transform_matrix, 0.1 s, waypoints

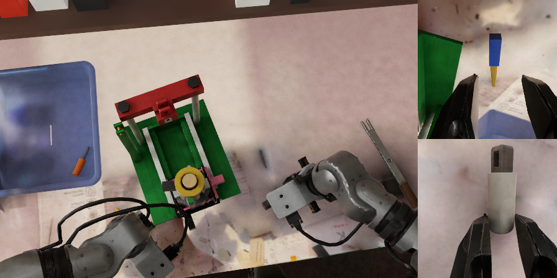R 240 -147 16, 3 28 -96, 90 41 14, 22. L 189 153 54, 13 11 -99, -57 82 2, 38. Camera 107 22 899, 27 -3 -96, -9 -100 0
right matrix: -0.433 0.901 0.025 0.240 0.868 0.410 0.281 -0.147 0.243 0.144 -0.959 0.016; gripper: 0.022
left matrix: -0.813 -0.568 0.129 0.189 -0.558 0.823 0.107 0.153 -0.167 0.015 -0.986 0.054; gripper: 0.038

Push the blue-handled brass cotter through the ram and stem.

right matrix: -0.438 0.899 0.020 0.241 0.863 0.414 0.290 -0.147 0.252 0.144 -0.957 0.016; gripper: 0.000
left matrix: -0.819 -0.556 0.144 0.190 -0.546 0.831 0.105 0.152 -0.178 0.008 -0.984 0.042
